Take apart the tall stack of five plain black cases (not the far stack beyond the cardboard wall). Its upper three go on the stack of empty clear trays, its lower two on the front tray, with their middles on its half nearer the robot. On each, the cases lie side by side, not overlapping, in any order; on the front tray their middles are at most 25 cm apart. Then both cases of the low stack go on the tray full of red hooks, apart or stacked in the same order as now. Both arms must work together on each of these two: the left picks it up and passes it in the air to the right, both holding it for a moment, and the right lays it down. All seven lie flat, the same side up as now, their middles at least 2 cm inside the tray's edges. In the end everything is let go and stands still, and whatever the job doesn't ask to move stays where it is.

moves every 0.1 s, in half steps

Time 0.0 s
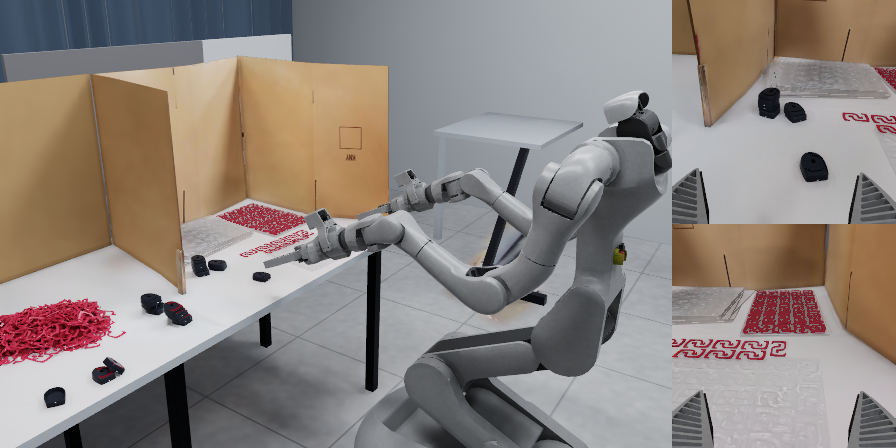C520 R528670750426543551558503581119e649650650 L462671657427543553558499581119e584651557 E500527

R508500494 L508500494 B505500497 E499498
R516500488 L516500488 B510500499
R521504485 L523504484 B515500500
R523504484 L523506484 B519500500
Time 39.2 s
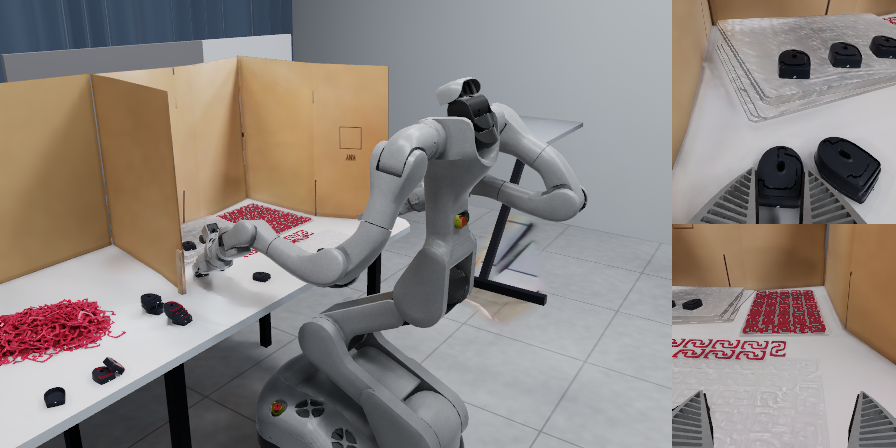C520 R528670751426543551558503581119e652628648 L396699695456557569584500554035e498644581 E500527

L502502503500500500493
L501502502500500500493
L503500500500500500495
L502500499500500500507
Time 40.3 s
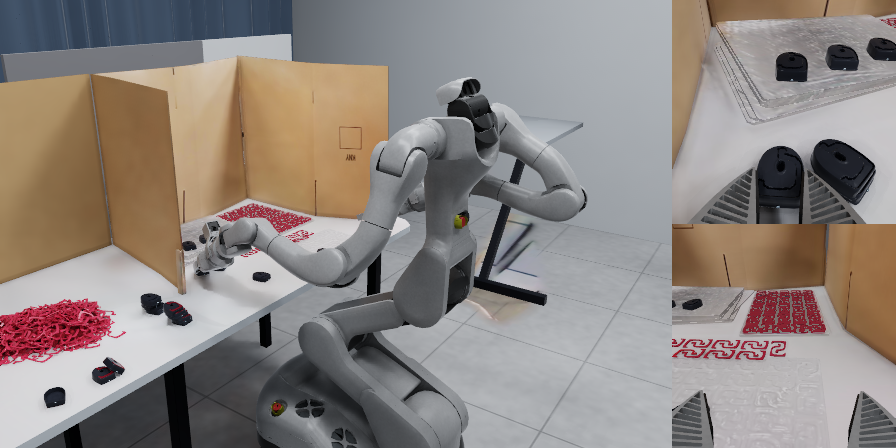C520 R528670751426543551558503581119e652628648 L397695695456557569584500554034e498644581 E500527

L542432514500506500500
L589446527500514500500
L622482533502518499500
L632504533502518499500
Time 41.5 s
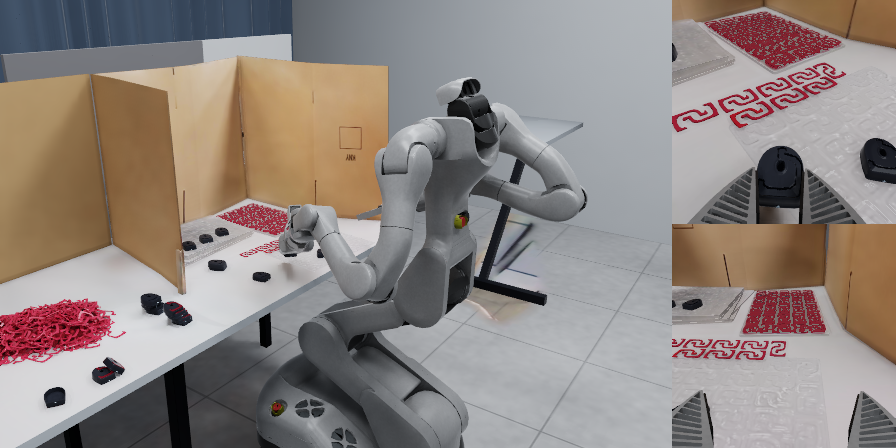C520 R528670751426543551558503581119e652628648 L468690715482557581598500522034e516649571 E500527

L594520524500512500500
L566526517500508500500
L533534508
L511538502
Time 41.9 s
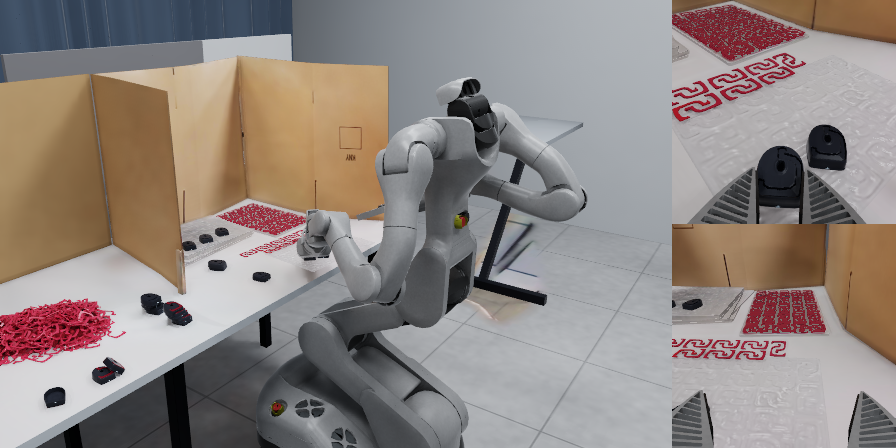C520 R528670751426543551558503581119e652628648 L480695718487557581599499516034e519650570 E500527

L499526498
L500510500
hold
hold
hold
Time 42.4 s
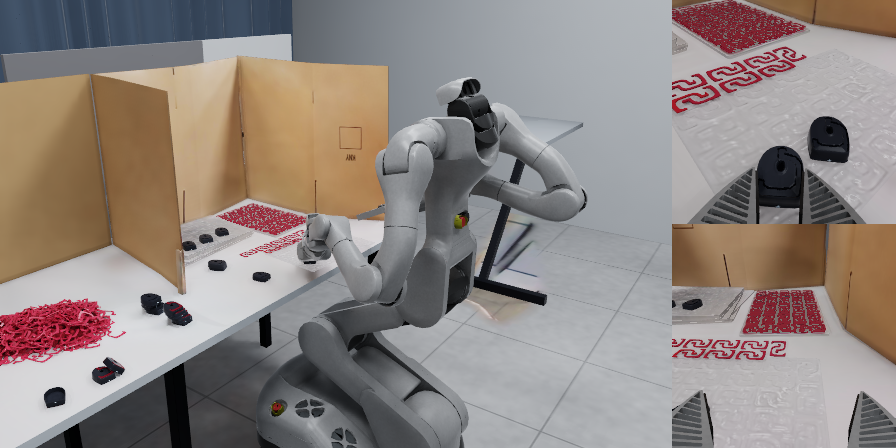C520 R528670751426543551558503581119e652629649 L480698718487557581599499516034e519649570 E500527

R488500497500492500495 L497502500500500500522
R478502494500482497495 L499500498500500500522
R456506487502466496493 L502476482500500500513
R440504482502454496493 L505454462
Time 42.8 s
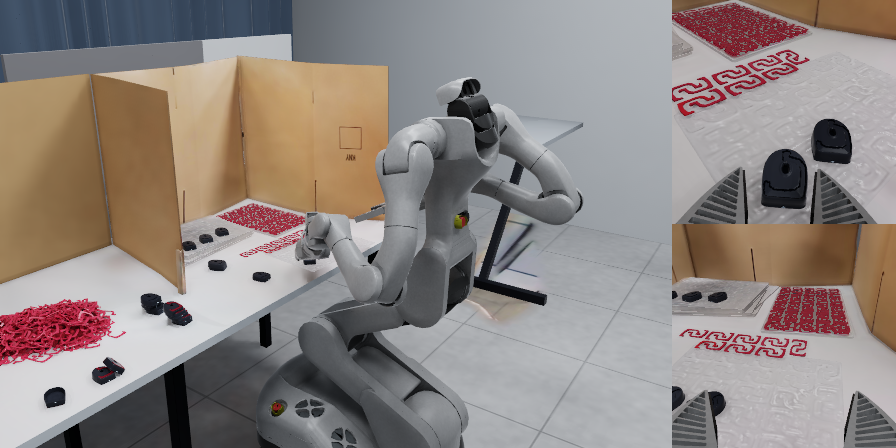C520 R522671748419545538543502590110e652636658 L479694716486556581599500517054e520649569 E500527

R433504482502446496493 L467456457500484500500
R428504483504444495493 L425468461499466498500
R428504485505446494493 L397480473500454497500
R427502488505446494493 L387488483500452497500
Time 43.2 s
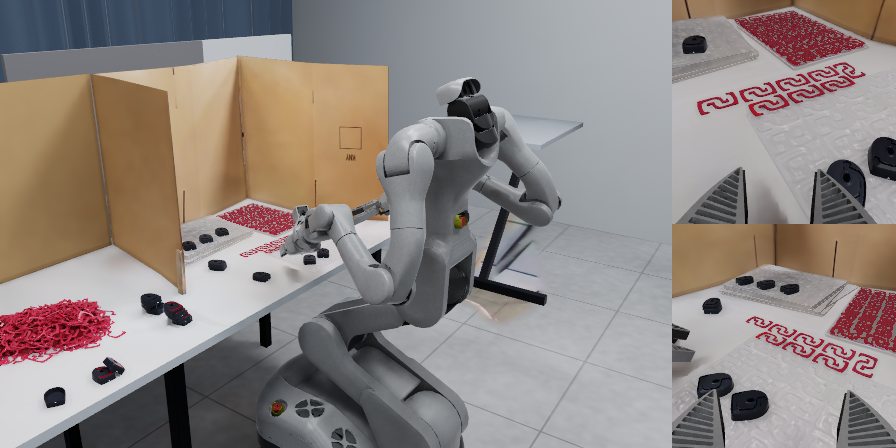C520 R509673743413548505506501600098e647648688 L463689709467557575592500540054e526652573 E500527

R429502490504444495493 L379490489502450499500
R431502493505444494493 L374490490502450499500
R435498495506450495493 L378492492503450498500
R441494500506458498493 L379492493502450499500
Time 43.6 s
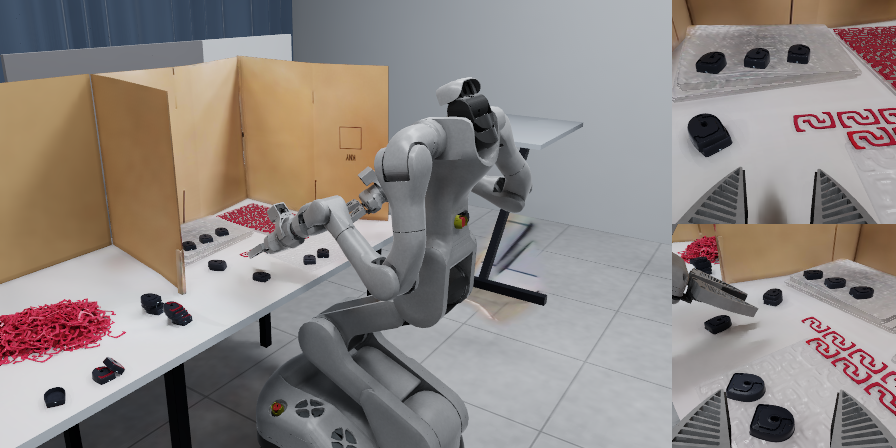C520 R497676739419552473469500595087e636650718 L436688705442557558571501570054e530658591 E500527

R461492504504472499493 L389500489502454499500
R474490509503484500493 L396506489503458498500
R484494502501490502493 L421508490503468498500
R489494498501492502493 L449504497502478499500
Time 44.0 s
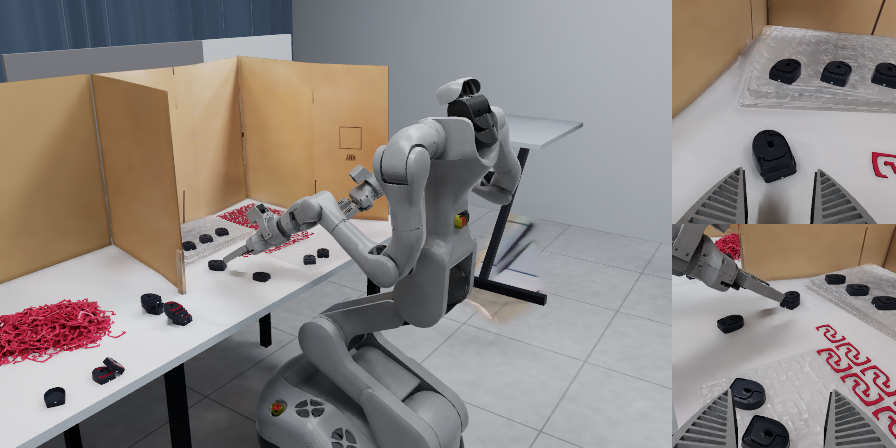C520 R492675739423553465458499591076e629648728 L418690701429557541551500586054e531659607 E500527

R493496497500496500493 L474500501502490499500
R497496500500498500493 L490498503e491498501
R499498498500500500493
R500500497500500500493
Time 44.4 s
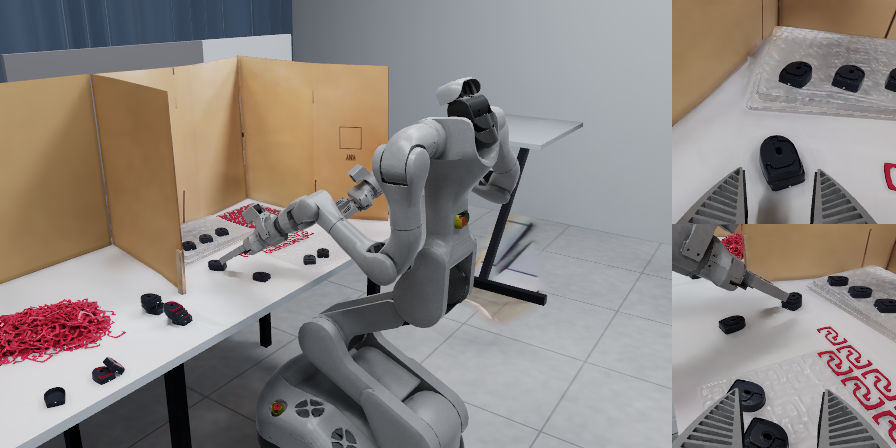C520 R491675739423553464457499590064e628648729 L416690701428557540548500588054e530659609 E500527

R499500498500500500493
hold
hold
hold
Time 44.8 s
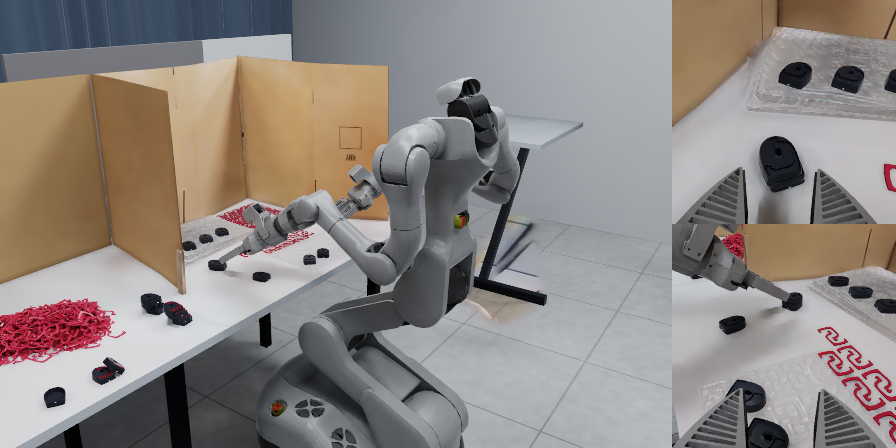C520 R491675739423553464457499590059e628648729 L416690701428557540548499588054e530659609 E500527

hold
L487508507
L477518512
L471522518501502502500
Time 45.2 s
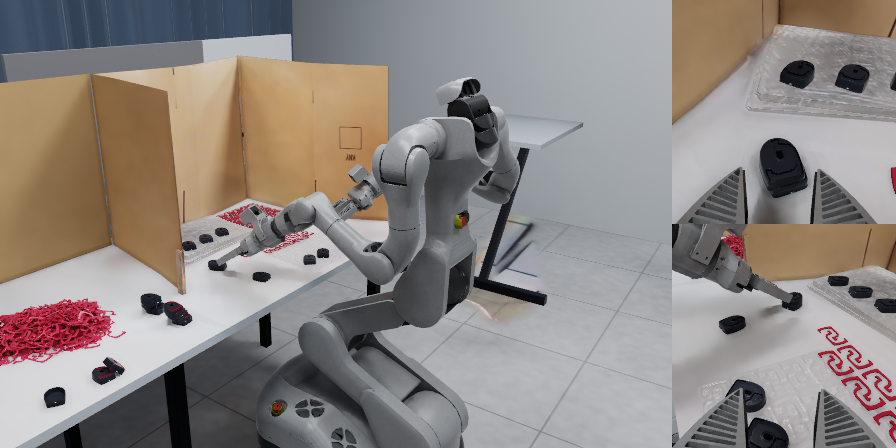C520 R491675739423553464457499590059e628648729 L413692703428557540548499588054e528659610 E500527

L470524519
L473520514
L479514512500502500500e470494497
L490506510500502500495e479496495
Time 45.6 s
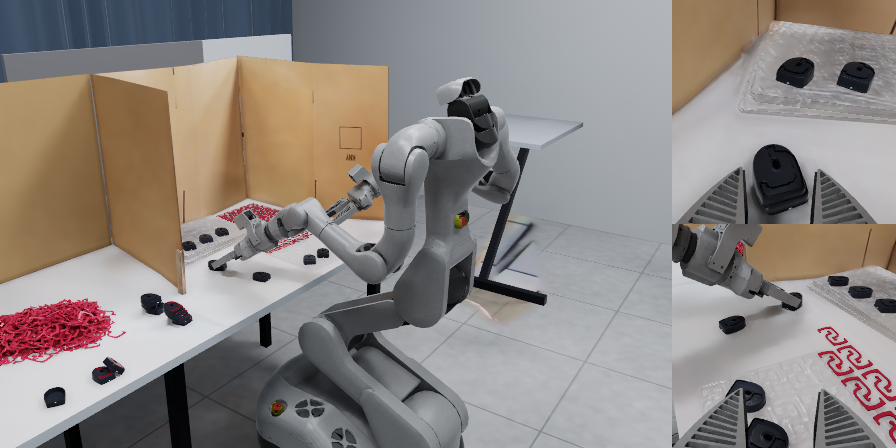C520 R491675739423553465457499590059e628648729 L408696705429557541549499587054e524658610 E500527

L493502500498500501495
L500500503498502501493
L501500502498500501493
L501498502500500500493
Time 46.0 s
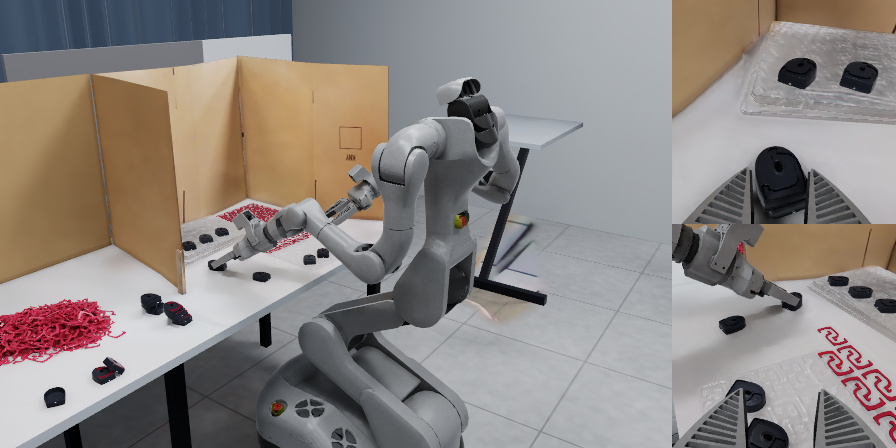C520 R491675739423553465457499590059e628648729 L408696706428557541549500587042e523658609 E500527

L501498502500500500493
L500500500500500500493
L500500500500500500493
L500500500500500500493
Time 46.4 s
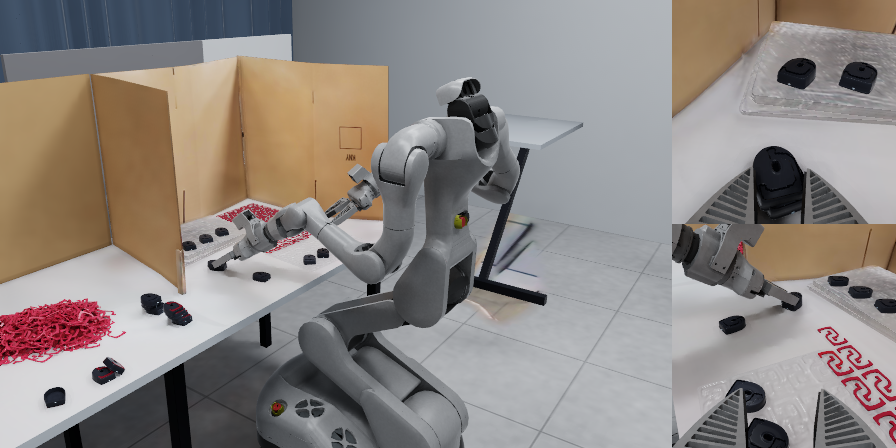C520 R491675739423553464457499590059e628648729 L408696706428557541549500587038e523658610 E500527

L500500500500500500495
L500500500500500500507
hold
hold
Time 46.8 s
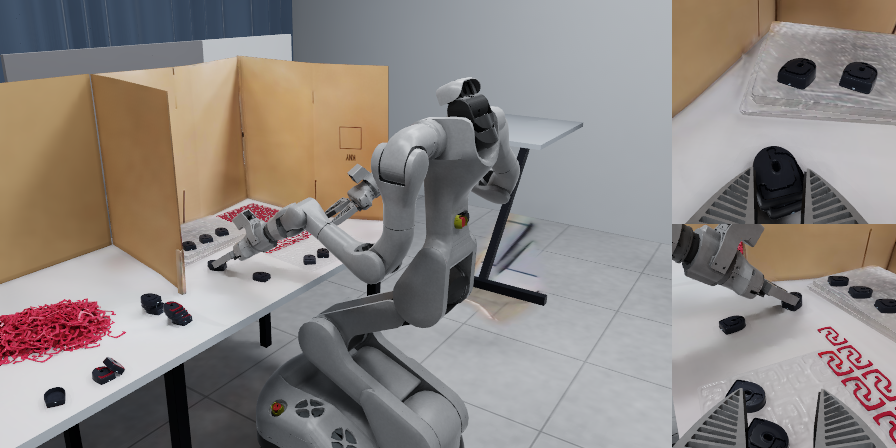C520 R491675739423553464457499590059e627647730 L408696706428557541549500587038e522658609 E500527

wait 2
R483502490499488498500 L508472501500508500500
R466504480500476497500 L516444506500514500500
R440496479503462498500 L536448509500534500500
R422494477506452498500 L557468513500552500500
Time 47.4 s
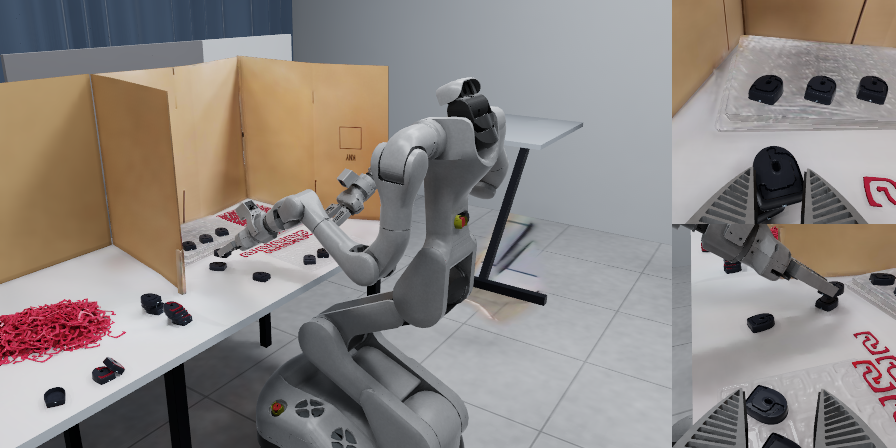C520 R485679730435555448439503579059e616645737 L414687710438556554564498577038e517656602 E500527

R419484494507456500500e368450580 L562488500497558502500
R424476498507464503500e378446563 L563496499497558502500
R448474510507478503500 L559498499497558502500
R466476507505488504500 L557496501497558502500
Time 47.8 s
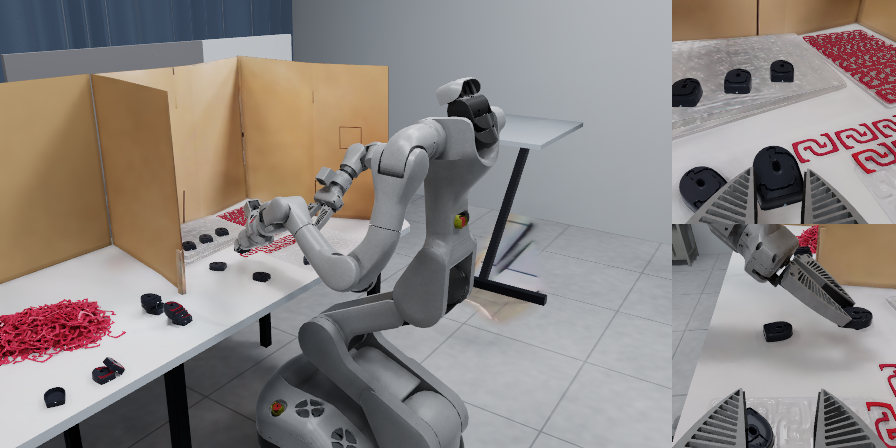C520 R474678728448557436423502564059e596638747 L429686712465556575590498543038e504647582 E500527

R485490503502494503500 L556498502497556502500
R496498501e504478522 L556494506498558504500
Re513472528 L556492506500558503500
R500494517 L552490507500558503500
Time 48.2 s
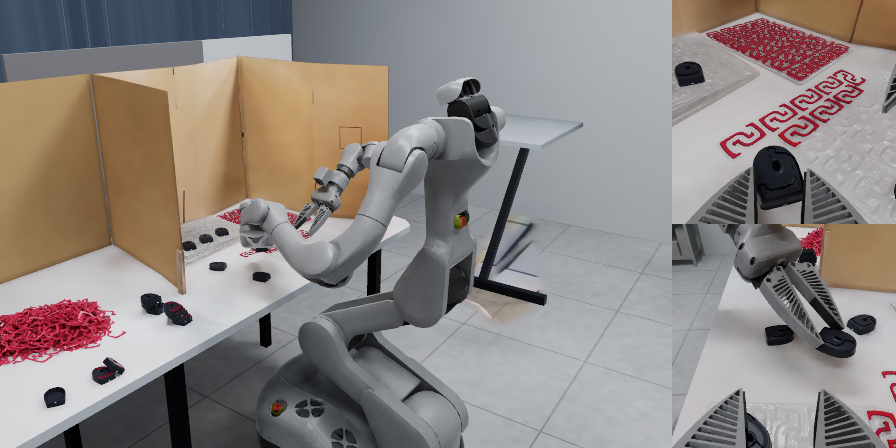C520 R473678727449557435422502563059e595635750 L444686714499557582600498502038e491634574 E500527

R498494511 L550486508500558503500
L546482509502556503500
Re508480519 L545480512502556503500
Re511476522 L547480513502556503500
